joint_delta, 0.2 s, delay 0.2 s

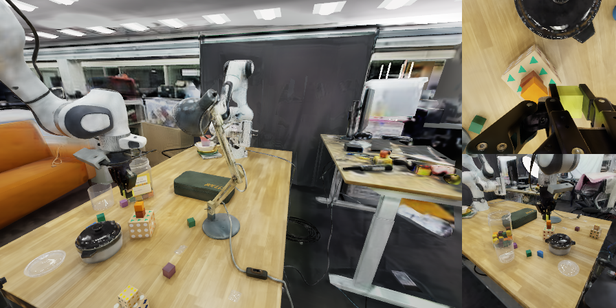R joints 32 19 -18 -130 12 149 6, 525 121 163, 1 1 -100, 5 100 1, 27. Camera 200 -494 515, 82 47 -32, 50 -86 2

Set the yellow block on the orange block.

R401504544519476478115474
